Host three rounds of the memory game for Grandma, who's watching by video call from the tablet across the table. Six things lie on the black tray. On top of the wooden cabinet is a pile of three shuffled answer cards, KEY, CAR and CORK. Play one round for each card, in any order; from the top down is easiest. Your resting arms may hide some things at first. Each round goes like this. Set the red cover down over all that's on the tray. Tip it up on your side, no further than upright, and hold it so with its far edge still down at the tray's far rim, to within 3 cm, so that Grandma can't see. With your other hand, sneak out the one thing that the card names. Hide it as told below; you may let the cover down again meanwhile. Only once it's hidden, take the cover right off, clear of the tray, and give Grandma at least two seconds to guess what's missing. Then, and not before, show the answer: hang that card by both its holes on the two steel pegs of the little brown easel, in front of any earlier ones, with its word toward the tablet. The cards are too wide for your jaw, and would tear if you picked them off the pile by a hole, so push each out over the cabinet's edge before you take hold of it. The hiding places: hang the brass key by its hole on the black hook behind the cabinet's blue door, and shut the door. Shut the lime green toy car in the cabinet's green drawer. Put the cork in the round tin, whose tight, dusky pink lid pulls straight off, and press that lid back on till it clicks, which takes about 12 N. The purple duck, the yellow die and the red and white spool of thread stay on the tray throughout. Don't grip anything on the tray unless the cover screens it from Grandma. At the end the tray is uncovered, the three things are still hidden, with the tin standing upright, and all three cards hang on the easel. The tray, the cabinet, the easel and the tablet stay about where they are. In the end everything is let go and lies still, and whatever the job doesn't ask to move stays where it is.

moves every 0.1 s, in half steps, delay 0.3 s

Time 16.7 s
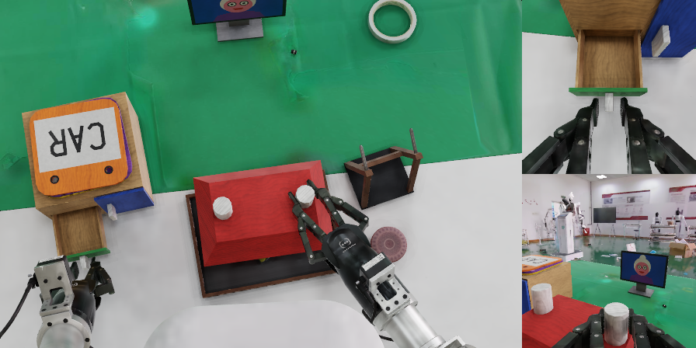C575 R518793316445525580583502556030e596719220 L426815292488584553403501477027e426720181

R496548500
R498532500
R498514500
R496504500
R496502498
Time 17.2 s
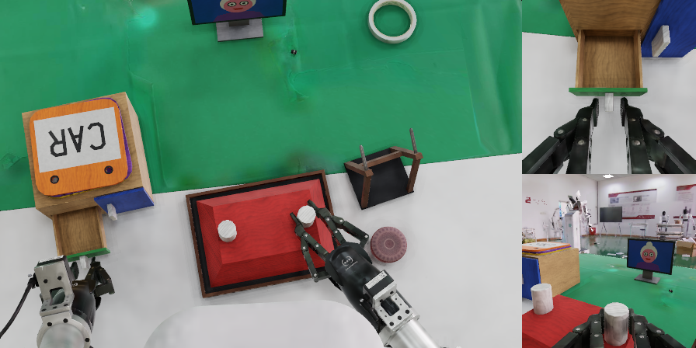C575 R519804312443525578581502559030e589723223 L426815292488584553403501477027e426720181

R496502498
R496502498
R496502498
R496502498
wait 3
R498492502496500500490
R498484504492500500490
R499474514480502497490
R499466522472502497490
R497458530464500496490
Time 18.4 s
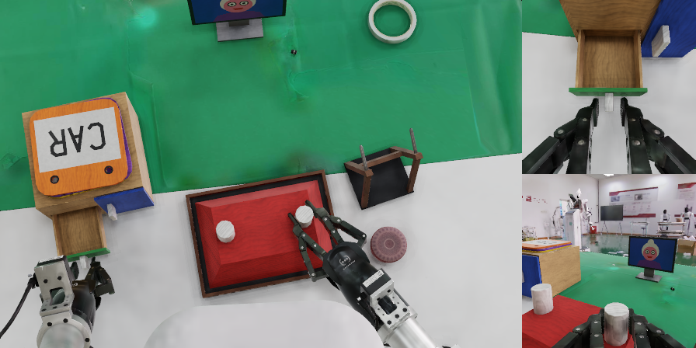C575 R518805312443527577581502559030e590723224 L426815292488584553403501477027e426720181

R490454536460500496490
R486456541464500496490
R490462532478500499490
R498470534476502499490
R507482526480502497490e472522503
